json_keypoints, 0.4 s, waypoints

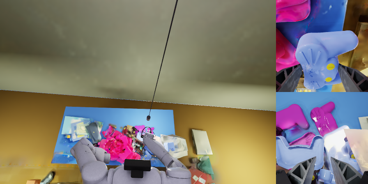R 316 -100 115, 20 -9 -98, -27 -96 3, 24. L 108 372 51, 0 37 -93, -100 -1 0, 57. Camera 55 5 1532, 48 1 -88, 4 -100 1
{"right": {"points": [292.2, -89.9, 232.0, 322.4, -79.0, 114.3, 310.5, -121.1, 115.5]}, "left": {"points": [107.8, 327.0, 162.9, 69.2, 371.3, 51.4, 146.3, 371.8, 51.6]}}

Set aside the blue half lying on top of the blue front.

{"right": {"points": [298.1, -92.0, 208.4, 328.0, -81.3, 90.7, 316.3, -122.9, 91.8]}, "left": {"points": [107.1, 326.6, 147.0, 88.8, 371.2, 35.6, 125.6, 371.6, 35.8]}}
